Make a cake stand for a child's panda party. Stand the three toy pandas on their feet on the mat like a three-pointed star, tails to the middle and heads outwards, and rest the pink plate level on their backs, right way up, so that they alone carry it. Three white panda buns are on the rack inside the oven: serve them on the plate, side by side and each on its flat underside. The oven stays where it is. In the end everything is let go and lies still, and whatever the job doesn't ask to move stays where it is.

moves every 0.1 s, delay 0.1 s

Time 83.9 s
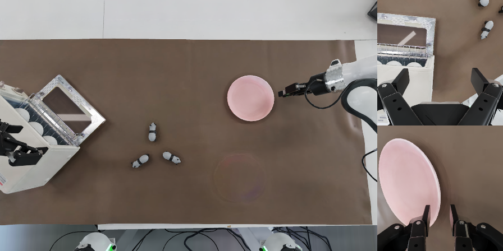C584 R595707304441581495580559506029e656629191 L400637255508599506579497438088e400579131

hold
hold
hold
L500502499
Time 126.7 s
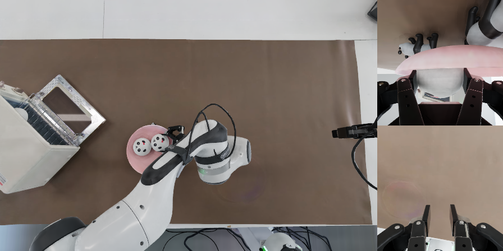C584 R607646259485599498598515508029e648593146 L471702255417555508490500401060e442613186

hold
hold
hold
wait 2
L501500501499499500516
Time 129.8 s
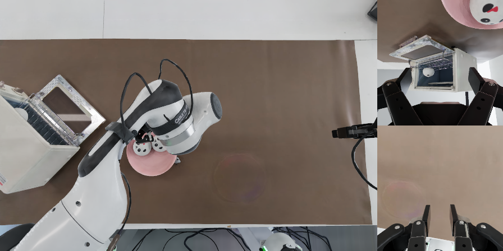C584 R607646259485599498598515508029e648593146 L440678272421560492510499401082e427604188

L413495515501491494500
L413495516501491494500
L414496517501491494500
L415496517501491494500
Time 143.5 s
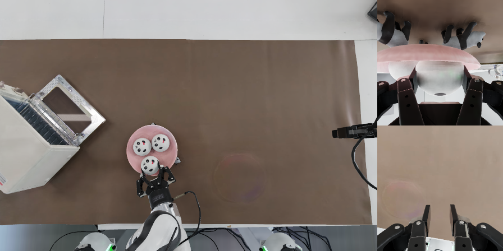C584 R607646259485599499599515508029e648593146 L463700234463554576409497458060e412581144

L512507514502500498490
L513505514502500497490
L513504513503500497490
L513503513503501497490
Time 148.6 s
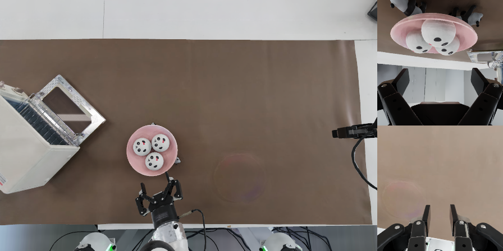C584 R607646259485599499599515508029e648593146 L469678225467553578409503459088e402580128

L493488491498500503500
L496497494497499504500
L497502496496499504500
L498502496496499503500
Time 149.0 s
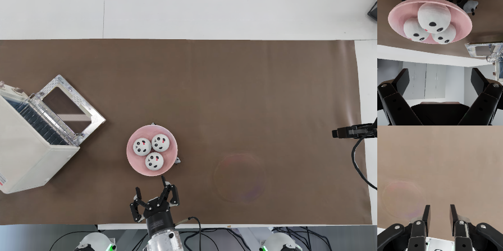C584 R607646259485599499599515508029e648593146 L468674224467552579409504459088e398580123

L499502496496500503500
L499502496496500503500
L500501497497500503500
hold
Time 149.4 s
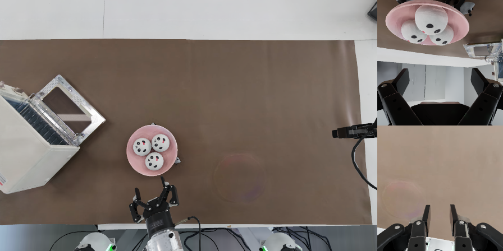C584 R607646259485599499599515508029e648593146 L467675223466553578409501459088e397580123

L502500500
L503500501
L503500502
L503500501
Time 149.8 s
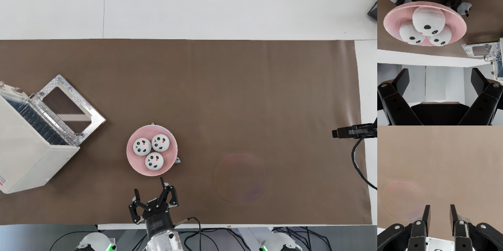C584 R607646259485599499599515508029e648593146 L467674223465553577409500459088e397580123

L503501501
L502502501
L501502501
L501502501
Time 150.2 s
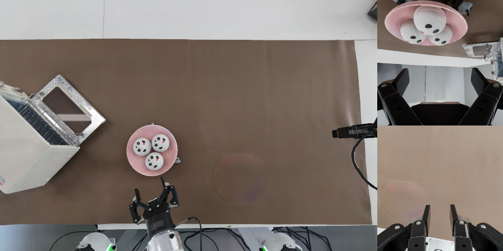C584 R607646259485599499599515508029e648593146 L467674223465553577409500459088e397580124

hold
hold
hold
hold
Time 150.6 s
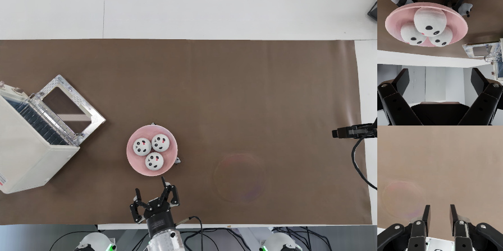C584 R607646259485599499599515508029e648593146 L468675223465553577409499459088e398580124

hold
hold
hold
hold
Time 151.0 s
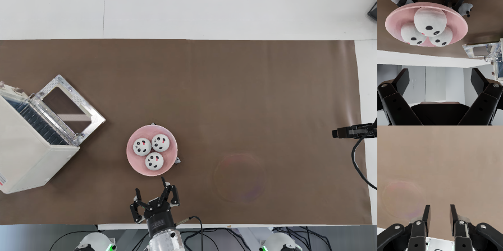C584 R607646259485599499599515508029e648593146 L468675223465553577409499459088e398580124

hold
hold
hold
hold
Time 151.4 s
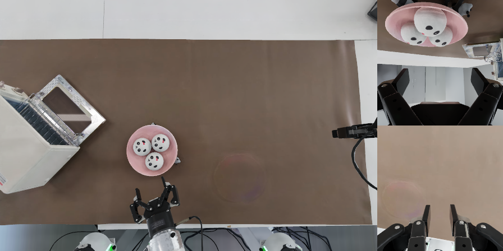C584 R607646259485599499599515508029e648593146 L468675223465553577409499459088e398580124

hold
hold
hold
hold
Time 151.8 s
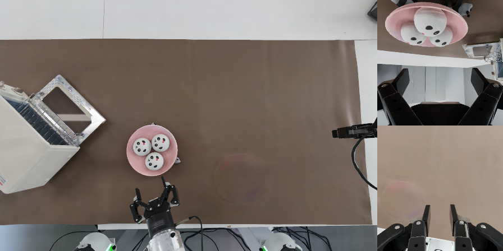C584 R607646259485599499599515508029e648593146 L468675223465553577409499459088e398580124

done
